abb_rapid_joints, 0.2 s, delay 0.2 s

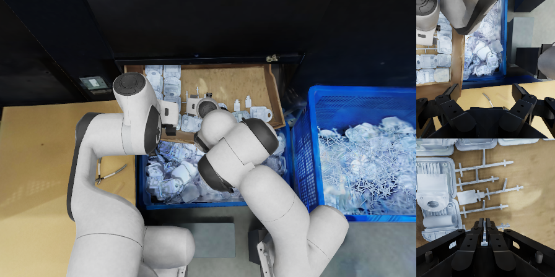R joints 48 53 -23 -113 -3 188 -86, 620 62 400, 49 1 -87, 86 -14 49, 4. L joints 1 -41 0 -153 -1 111 45, 327 220 756, -1 -1 -100, -100 -1 1, 85. Camera 3 51 1622, 35 1 -94, 0 -100 -1
T_ROB_R: MoveAbsJ [48.1,53.0,-22.5,-112.8,-3.4,187.7,-85.8], vmax, fine, tool0;
T_ROB_R: g_MoveTo 4.3;
T_ROB_L: MoveAbsJ [0.6,-41.3,-0.4,-153.1,-0.8,111.5,45.3], vmax, fine, tool0;
T_ROB_L: g_MoveTo 84.9;

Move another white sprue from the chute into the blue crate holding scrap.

T_ROB_R: MoveAbsJ [48.7,51.3,-22.9,-115.2,-3.8,187.7,-85.6], vmax, fine, tool0;
T_ROB_R: g_MoveTo 0.2;
